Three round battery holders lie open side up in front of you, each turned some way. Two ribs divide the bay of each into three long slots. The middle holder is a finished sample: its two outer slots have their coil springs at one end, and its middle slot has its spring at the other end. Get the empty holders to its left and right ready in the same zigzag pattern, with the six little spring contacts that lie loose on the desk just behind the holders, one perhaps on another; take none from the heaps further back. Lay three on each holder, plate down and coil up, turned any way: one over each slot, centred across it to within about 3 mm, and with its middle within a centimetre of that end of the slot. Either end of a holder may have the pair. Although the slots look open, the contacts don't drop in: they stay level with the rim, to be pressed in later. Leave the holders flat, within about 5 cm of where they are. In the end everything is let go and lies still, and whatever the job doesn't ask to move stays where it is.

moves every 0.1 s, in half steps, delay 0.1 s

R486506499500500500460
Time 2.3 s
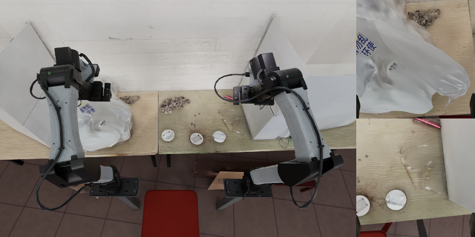C556 R571641369502589546600497500098 L422639369500587549600499502098

R474510498498500502460
R450522495498500502460
R433532495496502501473
R439532498496504499482
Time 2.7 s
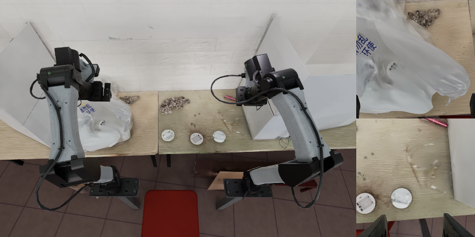C556 R565643368500589545600498503043 L422639369500587549600499502098

R438532502498508500495
R438532502500510498500
R428536500500510498500
R448528502500510498500
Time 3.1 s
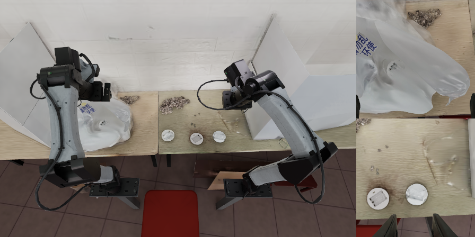C556 R553648366499591542600499505032 L422639369500587549600499502098

R450528505502510498500
R446528504502510498500
R432532501500508498500
R444528502500508498500
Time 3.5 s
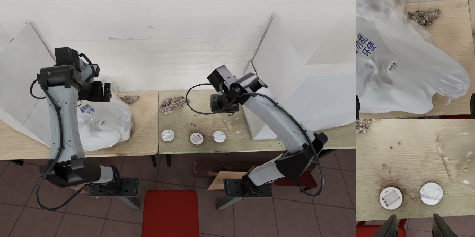C556 R543652365499591541600499505032 L422639369500587549600499502098

R454524504502510498500
R462514506504508501500
R464512504504506499500
R466512505502506498500
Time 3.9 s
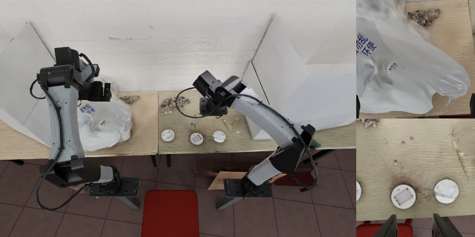C556 R534657364499592540600499504032 L422639369500587549600499502098

R472506506504506499500
R478500507504506499500
R484496507506504499500
R484498507504504499500
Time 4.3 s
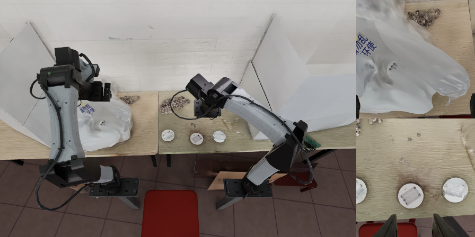C556 R529660364500592539600499503032 L422639369500587549600499502098

R485500505
R482502506
R483502504
R488498506
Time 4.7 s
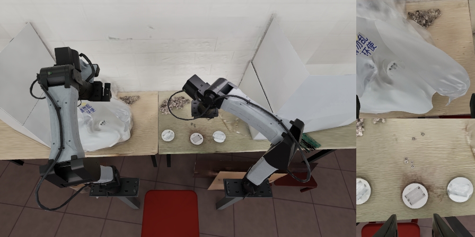C556 R527661364500592538600500502032 L422639369500587549600499502098

R494494507
R500492508
R500492508
R501494506
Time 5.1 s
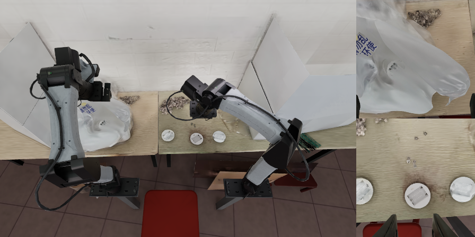C556 R526661364499592538600500502032 L422639369500587549600499502098

R501494506
R501494506
R501494506
R501494506
R501496506
R502498502
hold
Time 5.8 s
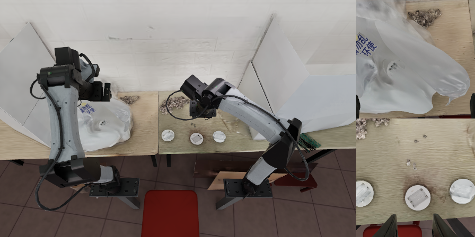C556 R526660364500592540600500501032 L422639369500587549600499502098

hold
R505508507496488499491
R507516516494476501491
R510536535489464502495
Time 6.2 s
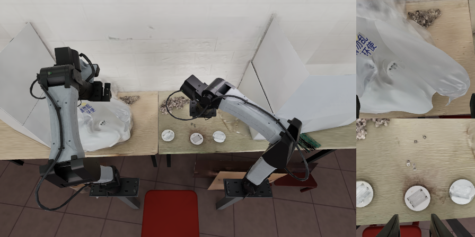C556 R526660365499592540600499503026 L422639369500587549600499502098

R514554548485456501500
R506544536487462501500
R495548540487460501500
R492558545487458501500
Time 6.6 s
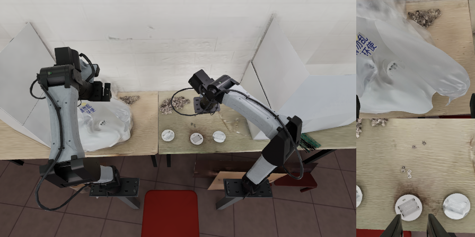C556 R530665372496593536599499513024 L422639369500587549600499502098

R496568552486458499500
R505574561486460499500
R501572560488458497500
R497568559490458500500
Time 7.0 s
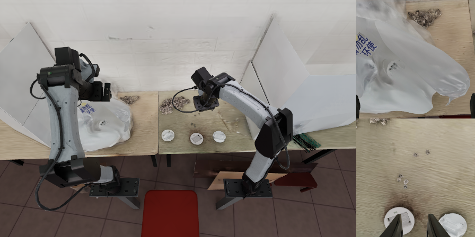C556 R530674380493595529596499528024 L422639369500587549600499502098

R494548546494464501500
R493542550494464501500
R492542554494462501500
R496552563492462500500
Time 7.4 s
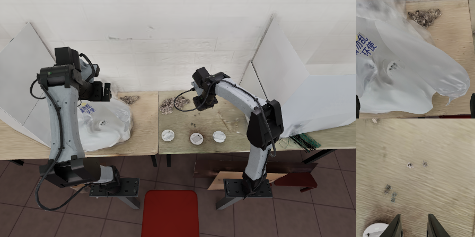C556 R532685390493597522590497544024 L422639369500587549600499502098

R502568556487460495500
R502570546485458493500
R499562533487460493500
R499554514485464494500
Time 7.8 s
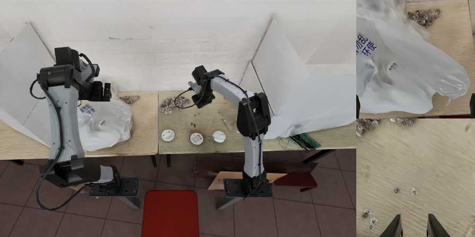C556 R532696400494598517582495557024 L422639369500587549600499502098

R502546500485470494500
R503540495485474494500
R504536491484478496500
R505530489484482496500
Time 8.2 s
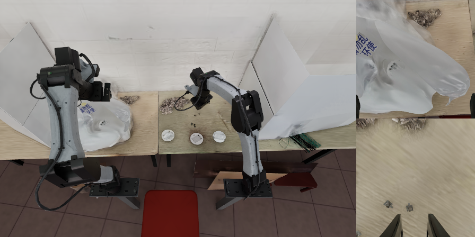C556 R531702402496599512573495568024 L422639369500587549600499502098

R507526489486486497500
R507524487486490497500
R507524485486492497500
R507526485486492499500
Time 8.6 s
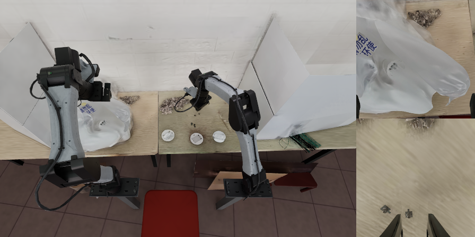C556 R531706403498600509570495572024 L422639369500587549600499502098

R507524485486492499500
R507518485488494499500
R507514487490496500500
R507510487490496500500
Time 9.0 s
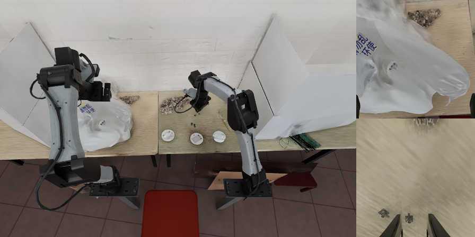C556 R532708402499600506568496573024 L422639369500587549600499502098

R505508489490496500500
R505508489489496502500
R505510487491496502500
R507510485491496502500
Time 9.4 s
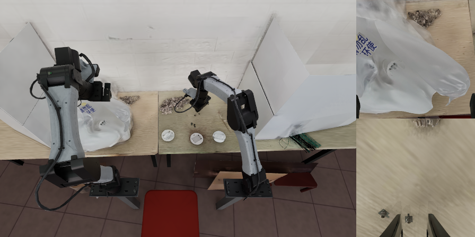C556 R531708403499600506568496573024 L422639369500587549600499502098

R507510485490498500500
R508510483490498500500
R508510483490498500500
R507510485491498502500
R507510485489498502500
R507510485489498502500
R507510485490498500500
R507510485492498500500
R507510485492498500500
R507510485491498502500
R507510485489498502500
R508510483489498502500
R507510485490498500500
R507510485492498500500
R507510487492498500500
R507510485491498502500
R506510485489498502500
R506510485489498502500
R508514481490498500500
R510516482490498500500
R513520480490498500500
R514522475488496499500
R515524473488496499500
R514520476488496499500
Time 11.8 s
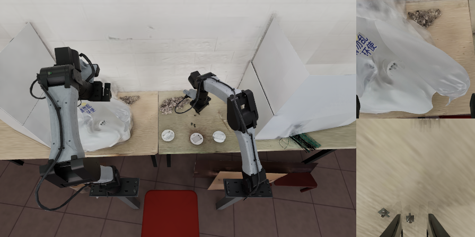C556 R532709402500600505568496573023 L422639369500587549600499502098

R511520480489498502500
R510522482489498502500
R510522482488498499500
R510522482488498499500
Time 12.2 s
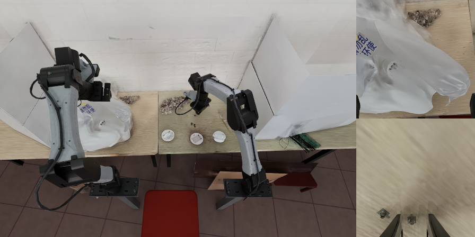C556 R533711400501600503568497574023 L422639369500587549600499502098

R510524482488498499500
R510526484488498499500
R510528482488498499500
R510528482486498499500
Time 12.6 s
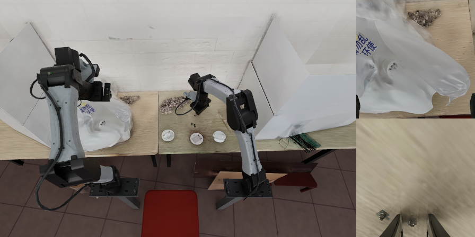C556 R533711400501600503568497574023 L422639369500587549600499502098

R510528482486498499500
R511530480486498499500
R510534482486498499500
R511538480484498498500
R511540478484498498500
R500500500500500500500
hold
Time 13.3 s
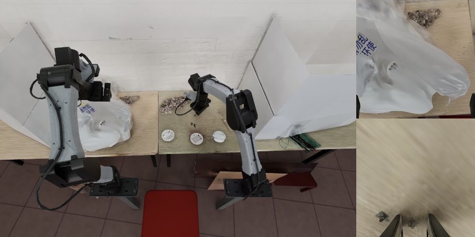C556 R533712400501600502568497574023 L422639369500587549600499502098

hold
R502502498
R503502497
R501502496
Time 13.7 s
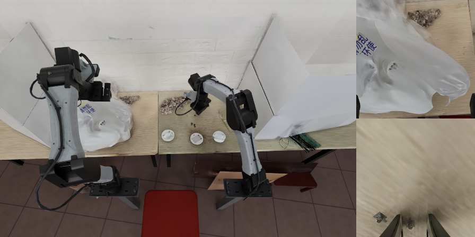C556 R533712400502600503568496574023 L422639369500587549600499502098

R503502497498500502495
R501502496498500502495
R501502494496500501494
R501502494496500501494
R504502493496500501494
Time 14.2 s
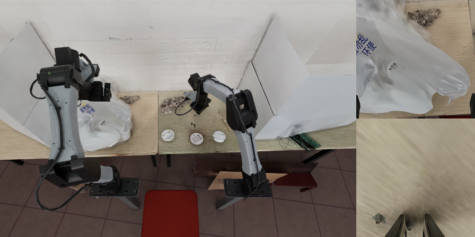C556 R533712401502600504568496574016 L422639369500587549600499502098

R501502494496500501494
R501502494496500501495
R502502492496500501495
R501502494496500501495
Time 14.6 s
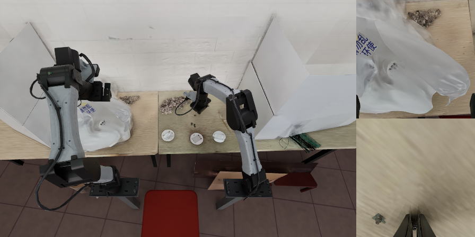C556 R533712401502600504568496574007 L422639369500587549600499502098

R501502494496500501495
R502502492496500501495
R501502494496500501495
R500476498501500504507
R497450503508500508500
R505442495508494508500
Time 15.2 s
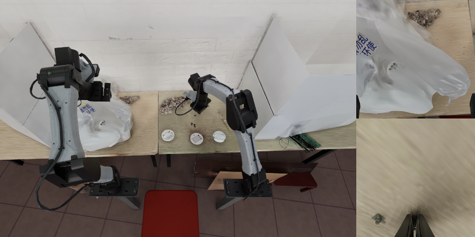C556 R533712401502600504568496574006 L422639369500587549600499502098

R511434486510486509500
R529436462508478508500
R544450440505470507500
R538466451503476505500
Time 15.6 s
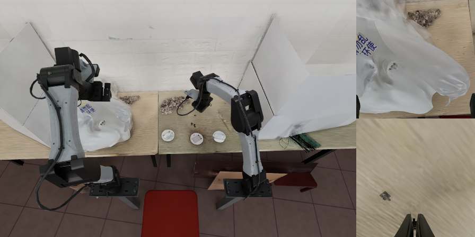C556 R535705398500600508564494577006 L422639369500587549600499502098

R540476452503476505500
R540484450505476505500
R547488437501476504500
R550482434503476505500
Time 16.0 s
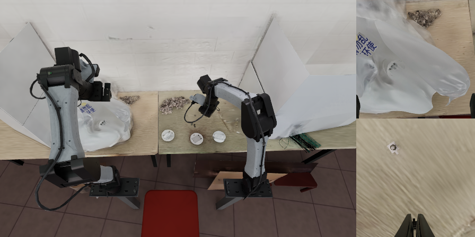C556 R541703391499600509557493582006 L422639369500587549600499502098

R547480439505474507500
R548484435505474507500
R549488431503472505500
R547490431503470505500
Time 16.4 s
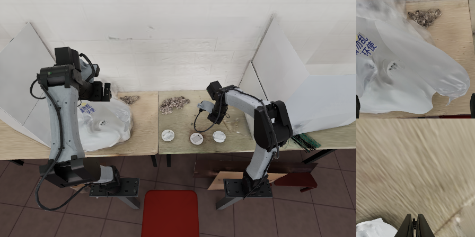C556 R552702379500600510548492587006 L422639369500587549600499502098

R539492439503472505500
R533498446499472504500
R527504455497472503500
R522508456495474503500
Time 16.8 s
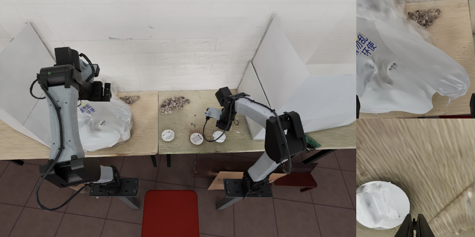C556 R559701371499599511538490592006 L422639369500587549600499502098

R515514460491476504500
R507516469489478504500
R502518474487480503500
R500518475489484504500
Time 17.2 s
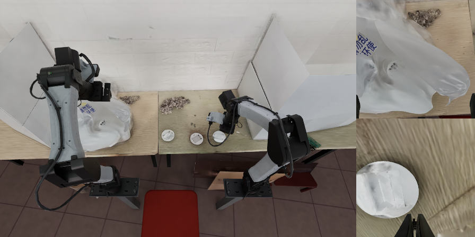C556 R562702367500600509529491595006 L422639369500587549600499502098

R500524473485488503500
R500526473483490502500
R500530473483492502500
R500528473483492502500
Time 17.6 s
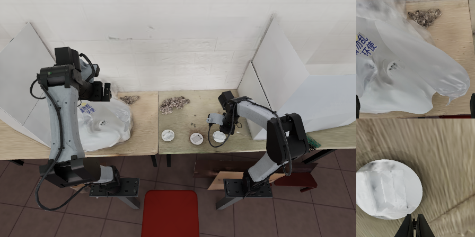C556 R562704367501600507525493597006 L422639369500587549600499502098

R500522475485494505500
R500516475487496505500
R499512477488496506500
R499510477490496506500
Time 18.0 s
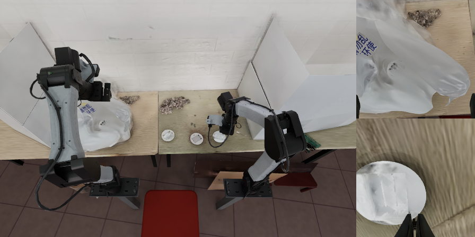C556 R563706366502600504523496597006 L422639369500587549600499502098

R499510477490496506500
R499510477490498506500
R499508477490498506500
R497508477490498506500
R499510477489498504500
R499508477491498504500
R499508477491498504500
R499508477491498504500
R499508477491498504500
R499508477491498504500
R499508479491498504500
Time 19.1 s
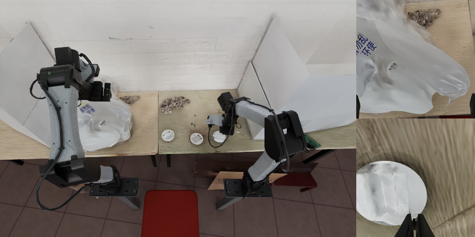C556 R563707366501600504523496597006 L422639369500587549600499502098

R498504483493498505500
R498502489495498503500
R500500492
R502500492
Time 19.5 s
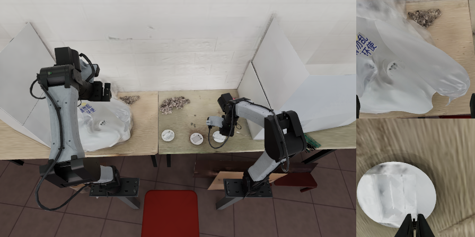C556 R562707365500600501522499598006 L422639369500587549600499502098

R502500492
R502500492
R502500492
R502500492
R501500494
R501500496
hold
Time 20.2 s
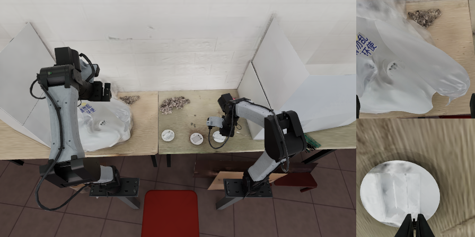C556 R562708364499600500522500598006 L422639369500587549600499502098

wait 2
R498498500
R498500500
R496500501
R494500501
R491500502
R491500502
R491500502
R491500502
R491500502
R493500503
R493500503
R493500503
R495500503
R495500503
R495500503
R495500503
R495500503
R495500503
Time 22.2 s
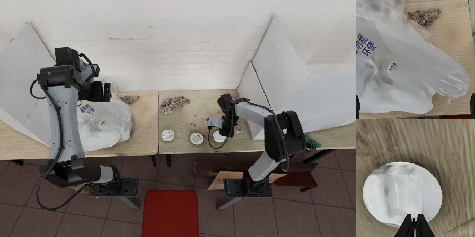C556 R562708363499600500521500598006 L422639369500587549600499502098

R497500503
R497500503
R499498504
R499498506
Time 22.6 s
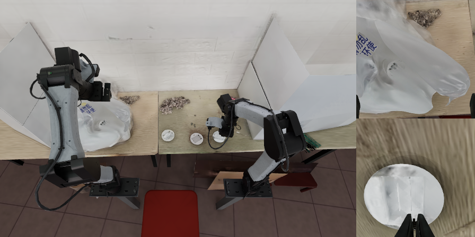C556 R562708363499600499522501598006 L422639369500587549600499502098

R499498506
R499498506
R499498506
R499498506
R499498506
R499498506
R499498504
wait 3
R500498502
R499498504
R499498504
R499500504
R499500504
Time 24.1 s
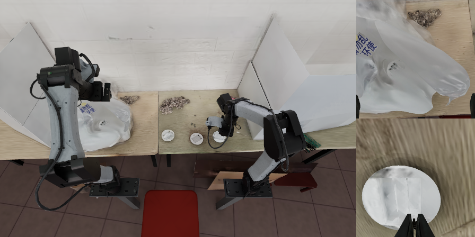C556 R561708364499600500522500598006 L422639369500587549600499502098

hold
hold
hold
hold
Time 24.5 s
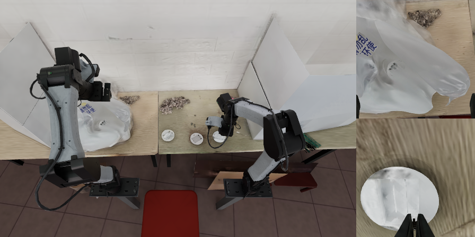C556 R561708364499600500522500598006 L422639369500587549600499502098

hold
R500500500500500500514
R500500500500500500510
R500500500500500500505
hold
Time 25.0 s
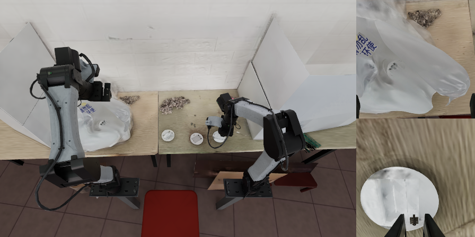C556 R561708364499600500522500598018 L422639369500587549600499502098

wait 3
R496474507509500504500
R494448515521500507500
R488448518521512509500
R481452518519526508500
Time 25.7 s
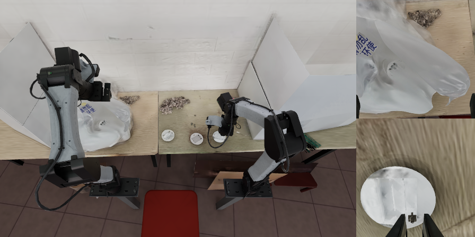C556 R561705365498600503522497597016 L422639369500587549600499502098

R467472517510538509506
R456484514502548509506
R442490520500554508500
R433496524496558507500
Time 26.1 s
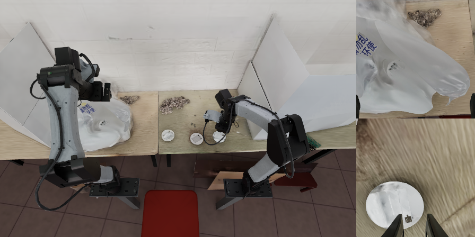C556 R555700368495599510537493592022 L422639369500587549600499502098

R427500522494560507500
R425500522492562506500
R425498522492562506500
R427500522492562506500
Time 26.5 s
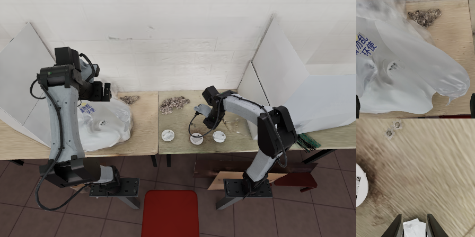C556 R544700372494599509557496582022 L422639369500587549600499502098

R434500520493564505500
R441502517493562505500
R463500510493548503500
R474508506493546503500
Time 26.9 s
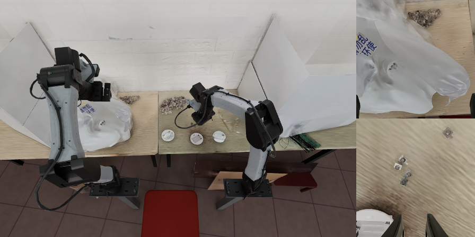C556 R530700377493599509579500561022 L422639369500587549600499502098

R479514503492548500500
R483514502494538499500
R488520499492534498500
R498520498493530496500
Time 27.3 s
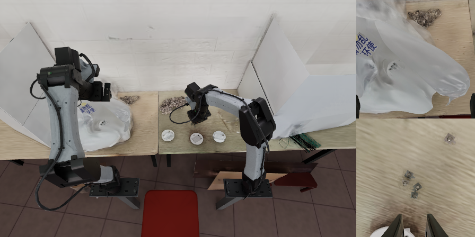C556 R526702377494600506589503545022 L422639369500587549600499502098

R502522500493528496500
R502518500495520497500
R502516498497514495500
R504514499497510495500
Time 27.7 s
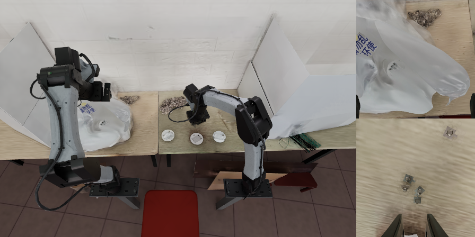C556 R526705377495600503594503534022 L422639369500587549600499502098

R504516499497508495500
R505520497497506495500
R505518497497504495500
R504512499
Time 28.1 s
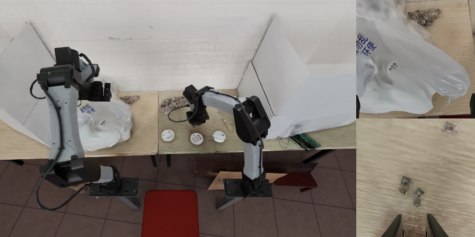C556 R526707377496600502595503530022 L422639369500587549600499502098

R504508499
R504506499
R504504501
R504504501
R504504501
R504504501
R504504501
R504504501
R502504498
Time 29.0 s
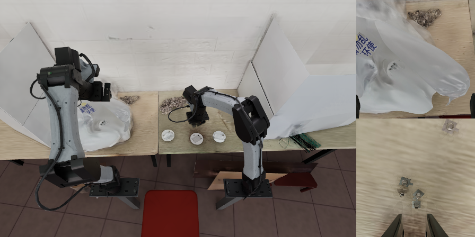C556 R526708377497600501595503530022 L422639369500587549600499502098

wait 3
R504506499
R506508499498500498500
R509512498499498496500
R511516498
R511516498497498495500
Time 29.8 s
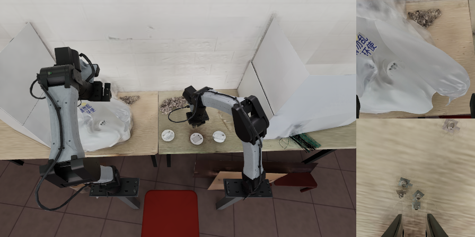C556 R526709376497600500596502529022 L422639369500587549600499502098

R511516496497498495500
R511518496495498495500
R509516498
R509516498
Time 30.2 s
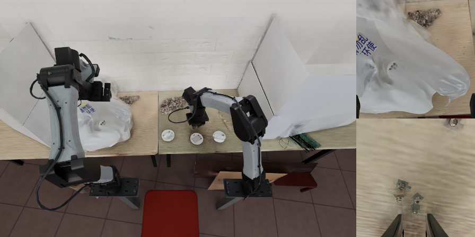C556 R527711376499600498596502529022 L422639369500587549600499502098

R509514498497498495500
R509514498
R511516496
R511518496497498495500
